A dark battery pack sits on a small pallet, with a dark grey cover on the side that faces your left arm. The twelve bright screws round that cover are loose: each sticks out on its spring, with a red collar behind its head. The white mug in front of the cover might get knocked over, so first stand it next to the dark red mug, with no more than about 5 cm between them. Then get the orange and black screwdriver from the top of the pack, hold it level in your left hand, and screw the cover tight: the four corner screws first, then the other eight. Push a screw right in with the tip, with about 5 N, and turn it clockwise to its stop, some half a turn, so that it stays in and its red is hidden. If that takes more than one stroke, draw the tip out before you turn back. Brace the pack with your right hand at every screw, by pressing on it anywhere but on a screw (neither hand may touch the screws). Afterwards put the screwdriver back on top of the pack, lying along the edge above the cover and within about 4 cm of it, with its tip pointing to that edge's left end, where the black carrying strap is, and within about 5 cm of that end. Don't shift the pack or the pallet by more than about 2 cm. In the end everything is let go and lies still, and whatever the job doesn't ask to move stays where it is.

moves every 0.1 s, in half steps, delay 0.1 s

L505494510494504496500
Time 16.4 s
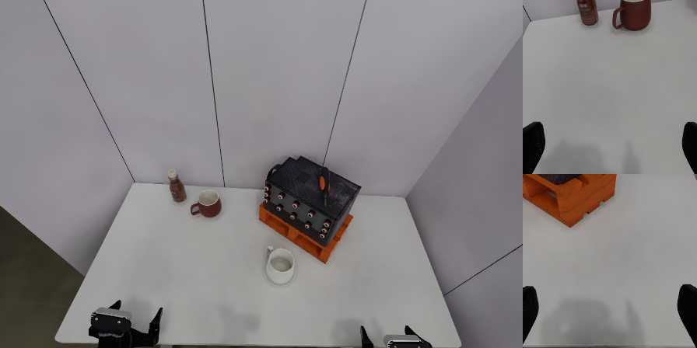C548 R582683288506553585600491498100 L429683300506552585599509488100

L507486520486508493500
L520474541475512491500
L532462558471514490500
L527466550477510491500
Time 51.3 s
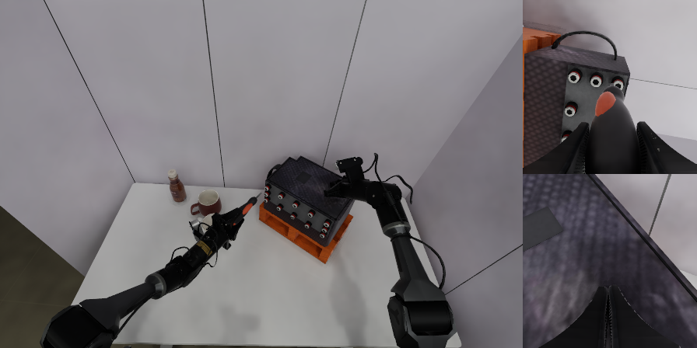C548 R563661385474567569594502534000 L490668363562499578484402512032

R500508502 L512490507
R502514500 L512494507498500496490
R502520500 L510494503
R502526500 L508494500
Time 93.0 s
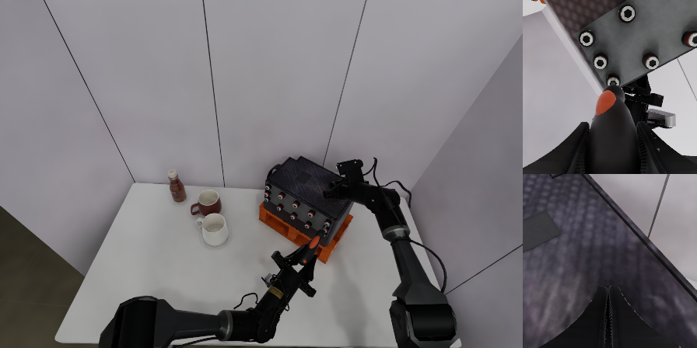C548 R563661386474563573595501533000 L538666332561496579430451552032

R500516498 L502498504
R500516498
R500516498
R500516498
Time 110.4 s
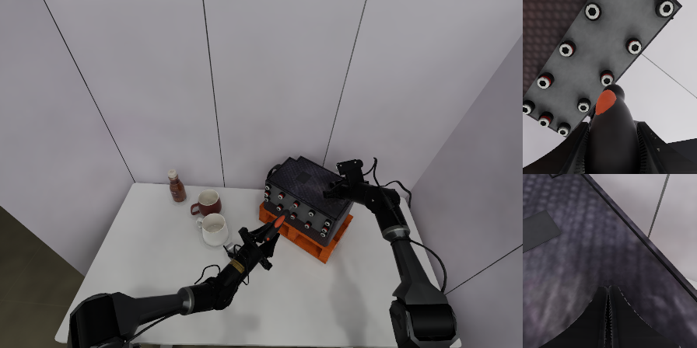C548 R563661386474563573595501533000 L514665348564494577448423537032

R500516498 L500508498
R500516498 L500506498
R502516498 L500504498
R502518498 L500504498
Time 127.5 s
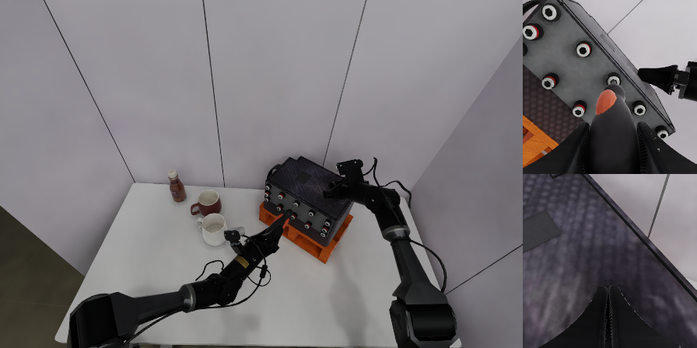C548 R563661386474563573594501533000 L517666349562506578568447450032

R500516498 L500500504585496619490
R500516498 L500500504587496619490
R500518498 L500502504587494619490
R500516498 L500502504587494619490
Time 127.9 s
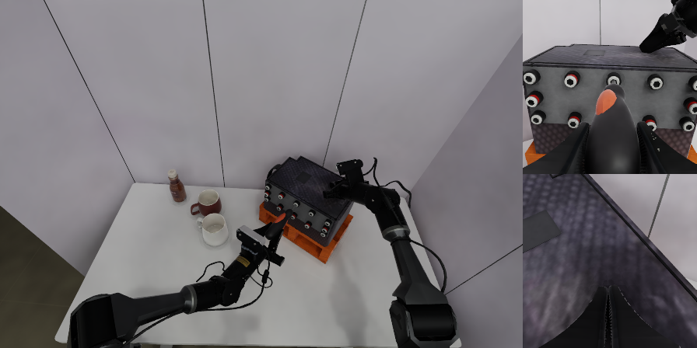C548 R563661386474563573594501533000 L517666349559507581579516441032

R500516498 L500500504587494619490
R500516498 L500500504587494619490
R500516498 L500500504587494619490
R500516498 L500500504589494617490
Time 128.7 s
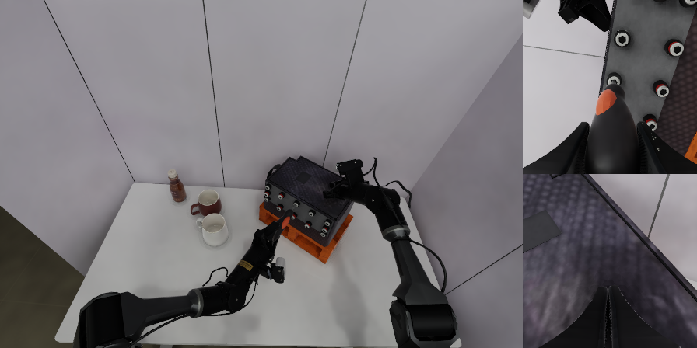C548 R563661386474563573594501533000 L516666348554501584513599491032

R500516498 L465504482498508492490
R500516498 L460502496491518479490
R500516498 L451504517486520473490
R500516498 L445508525487520477490
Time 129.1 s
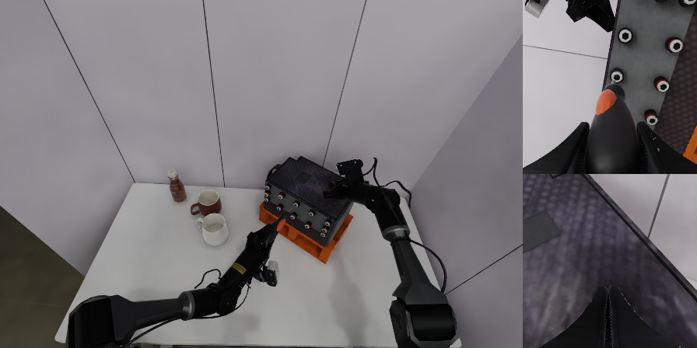C548 R563661386474563573594501533000 L510665349560498580522597487032

R500516498 L449512523487516483490
R500516498 L457512519489514487490
R500516498 L465512512491512490490
R500516498 L471512510492508492490
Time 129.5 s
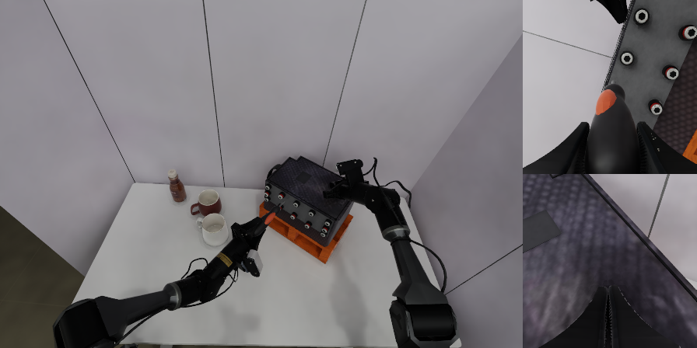C548 R563661386474563573594501533000 L504665353565496576528594481032

R500516498 L474512506492506494490
R500516498 L482510501466506464490
R500516498 L486510499438508434490
R500516498 L490510497419510411490
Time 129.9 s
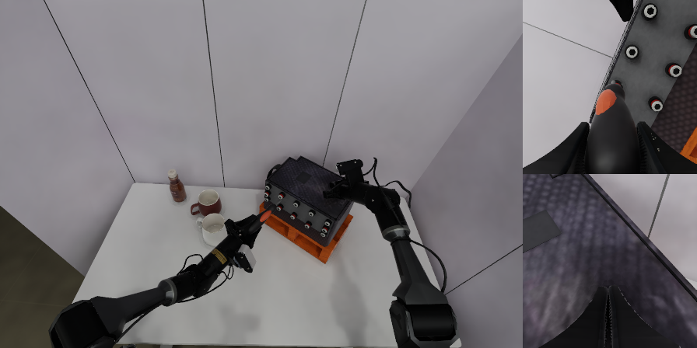C548 R563661386474563573594501533000 L502665354566496575547580463032

R500516498 L490510497410510403490
R500516498 L490510497408510401490
R500516498 L490510497408508399490
R500516498 L490510497408508399490
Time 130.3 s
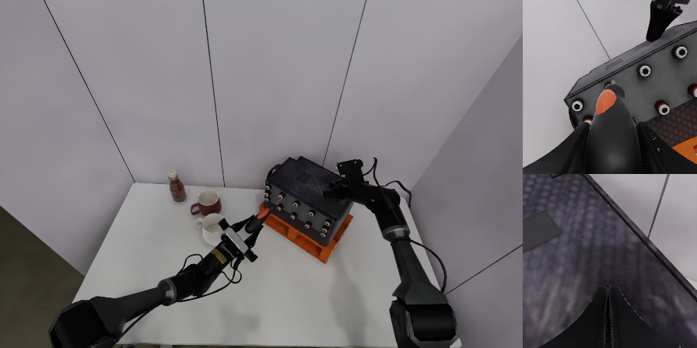C548 R563661386474563573594501533000 L502665354567496574572528437032

R500516498 L490510497408508401490
R500516498 L490510497408508399490
R500518498 L490510497408508399490
R500516498 L490510499408508399490
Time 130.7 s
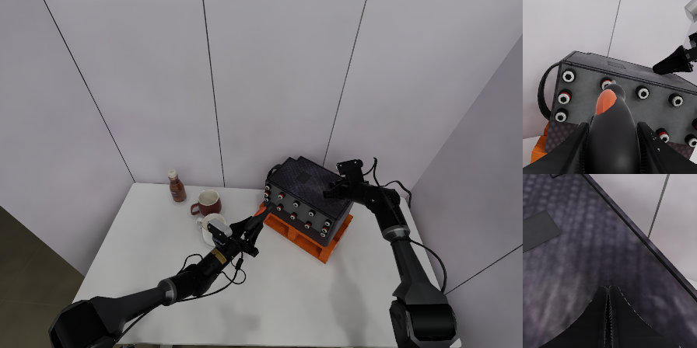C548 R563661386474563573594501533000 L502666354567496575566456439032

R500516498 L490508497408508399490
R500516498 L490508497408508399490
R500516498 L492508496408508399490
R500516498 L492508496408508399490
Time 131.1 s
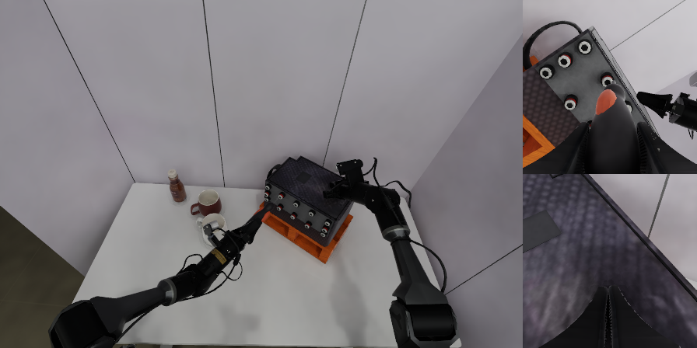C548 R563661386474563573594501533000 L502666354566496575524406474032

R500516498 L492508496408508399490
R500516498 L498506498429506424490
R500516498 L502506502451504449490
R500518498 L504504506468502468490
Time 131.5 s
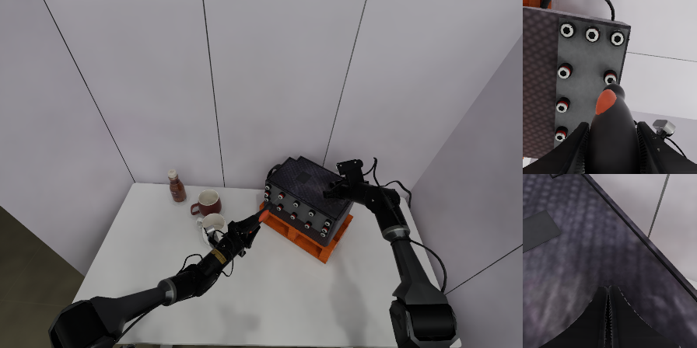C548 R563661386474563573594501533000 L502666355566496575476404516032

R500516498 L508502508477500479490
R500516498 L511506509481500485490
R500516498 L506510506485500491490
R500516498 L502510502492500496490
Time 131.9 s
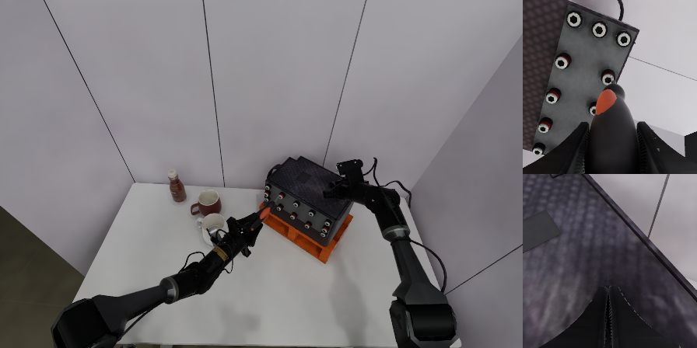C548 R563661386474563573594501533000 L503665356566496575468408523032

R500516498 L500510500
R500516498 L500510500
R500518498 L500510500
R500516498 L498510498
R500516498 L498508498
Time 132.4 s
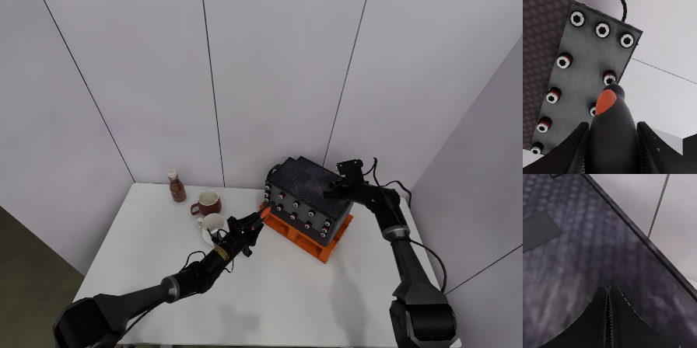C548 R563661386474563573594501533000 L503665356566497575468408524032

R500516498 L498508498
R500516498 L498506498
R500516498 L500506498
R500516498 L500506498
R500516498 L500504498
R500516498
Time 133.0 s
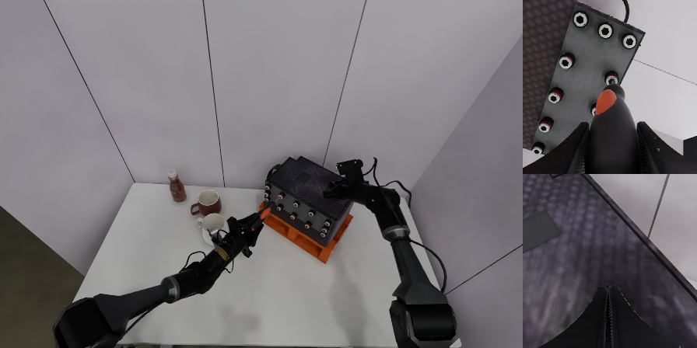C548 R563661386474563573594501533000 L503666356566497575468409525032

R500516498
R500516498
R500516498
R500516498 L502500502
R500516498 L504500502500500498490
R500516498 L506500504
R500516498 L508500506
R500516498 L506496506
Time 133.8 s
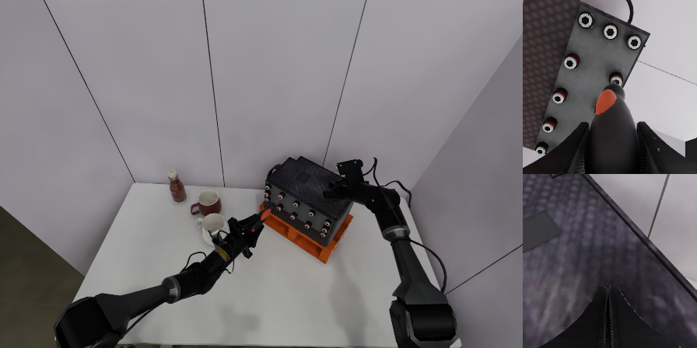C548 R563661386474563573594501533000 L504668356566499575469409526032

R500516498 L504490504
R500516498 L504486504
R500516498 L502486504
R500516498 L502486504
R500516498 L502488504
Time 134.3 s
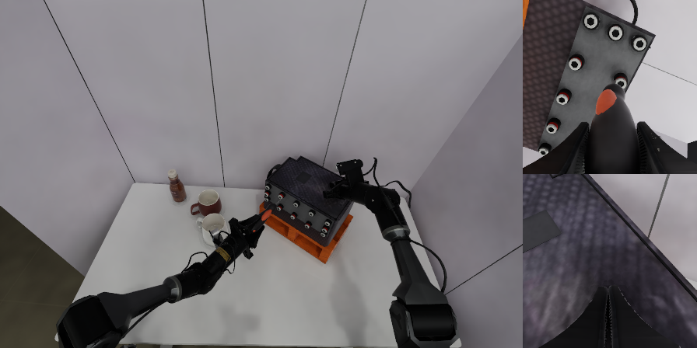C548 R563661386474563573594501533000 L504668356566499575468409527032

R500516498 L502488502
R500516498 L500488502
R500516498 L500488502
R500516498 L500490500
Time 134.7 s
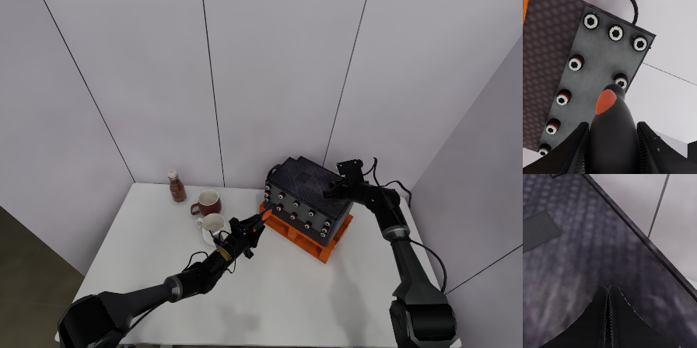C548 R563661386474563573594501533000 L505668356566499575468409527032

R500516498 L500492500
R500516498 L498494500
R500516498 L500494500
R500518498 L491496490
R500516498 L487496483
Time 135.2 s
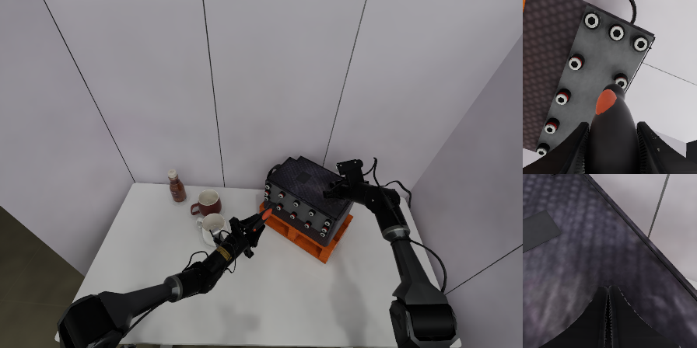C548 R563661386474563573594501533000 L505667356566499575468409526032

R500516498 L485496481
R500516498 L485498481
R500516498 L485512481
R500516498 L485524479494500504490
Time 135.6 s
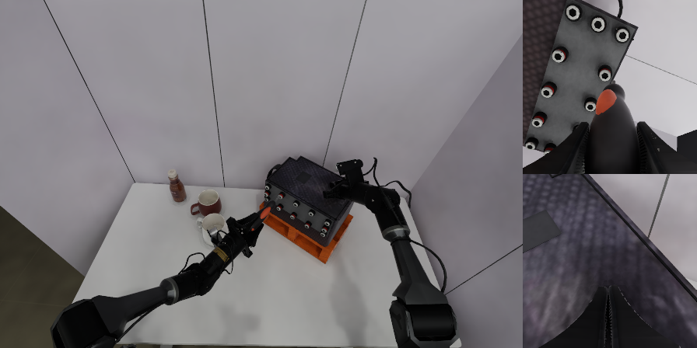C548 R563661386474563573594501533000 L503664354566494575465409523032

R500516498 L489526483494500504490
R500516498 L490524495498500506490
R500516498 L490524505502500508490
R500516498 L490524507502500508490
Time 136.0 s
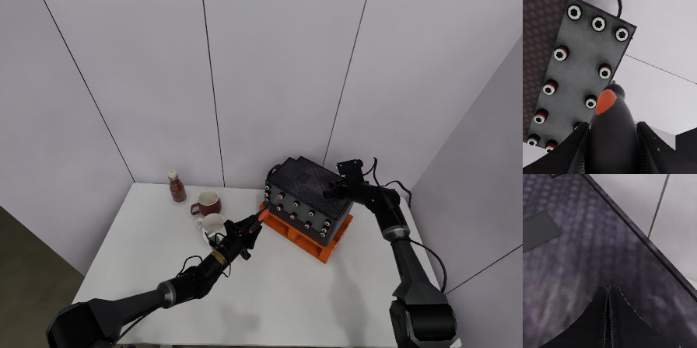C548 R563661386474563573594501533000 L502663353565493575465409522032

R500516498 L492528502498502508490
R500516498 L496532500494502508490
R500516498 L498534500492500508490
R500516498 L496534498492500506490
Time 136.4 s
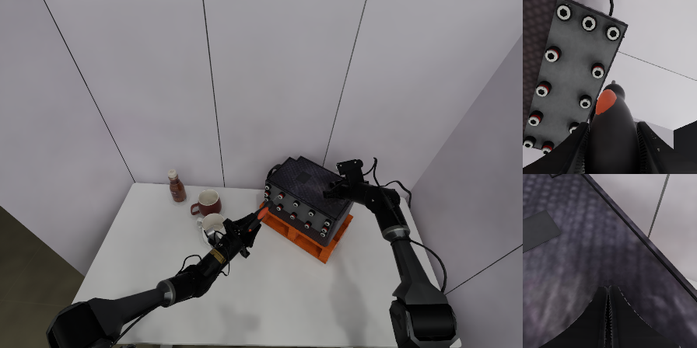C548 R563661386474563573594501533000 L502662354566491575466408519032

R500516498 L496534498492500508490
R500516498 L498530500492500506490
R500516498 L498522500494500504490
R500516498 L500514500
